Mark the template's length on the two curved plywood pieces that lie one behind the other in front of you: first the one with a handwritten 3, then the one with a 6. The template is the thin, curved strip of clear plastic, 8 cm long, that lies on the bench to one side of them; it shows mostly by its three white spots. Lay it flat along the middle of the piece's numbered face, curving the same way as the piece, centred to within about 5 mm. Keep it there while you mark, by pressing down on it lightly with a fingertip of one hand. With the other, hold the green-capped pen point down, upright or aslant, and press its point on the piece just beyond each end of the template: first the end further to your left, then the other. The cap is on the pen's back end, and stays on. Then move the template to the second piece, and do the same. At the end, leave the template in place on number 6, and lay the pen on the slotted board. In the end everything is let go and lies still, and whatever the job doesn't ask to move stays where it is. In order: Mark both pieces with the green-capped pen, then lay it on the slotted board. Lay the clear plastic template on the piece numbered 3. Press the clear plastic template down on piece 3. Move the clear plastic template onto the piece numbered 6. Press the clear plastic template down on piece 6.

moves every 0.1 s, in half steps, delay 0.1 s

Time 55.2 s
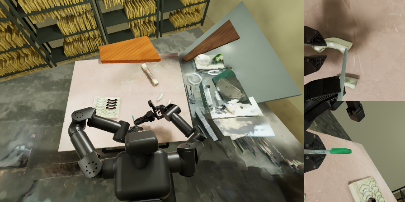C560 R466803376409529469489554583007e576769331 L481816364532585541511453588018e396718343

R500512498 L497508494
R500510498 L497508494
R500510496 L497508494
R500510496 L497508494
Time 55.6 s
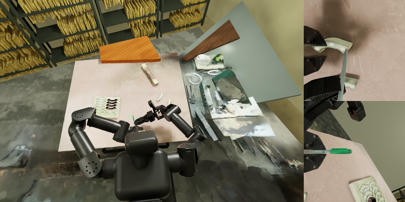C560 R466804376409529469489554584007e576769331 L481816364532585541511453588018e396718343

R500510496 L497508494
R500508496 L497508494
R500508496 L497508494
R500508498 L497508494
R500508498 L497508494
R500508498 L497508494
R500508498 L497508494
R500508498 L497508494
R502508498 L497508494
R502506496 L497508494
R502506496 L497508494
R502500496 L497508494
R502494498 L497508494
R503482514 L497508494
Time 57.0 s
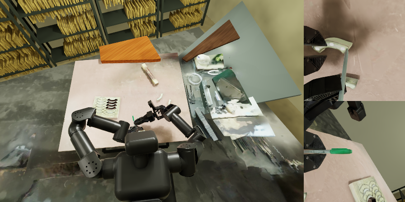C560 R466804376410529469489554583007e576769332 L481816364533585541511453588018e396718343

R505472535 L497510494
R532466549 L497508494
R558464553 L497508494
R589474536 L497508494
